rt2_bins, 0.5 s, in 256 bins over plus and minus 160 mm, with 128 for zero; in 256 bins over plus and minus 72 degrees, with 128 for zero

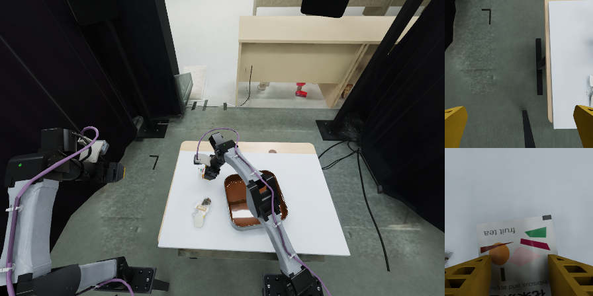R 446 45 72, -1 54 -84, 100 -1 -1, 44. L 278 352 326, 49 -2 -87, -1 -100 1, 93. Camera -46 -70 870, 63 4 -78, 4 -100 -2

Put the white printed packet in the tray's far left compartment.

0 93 46 153 128 127 140 147 128 128 128 128 128 128 0
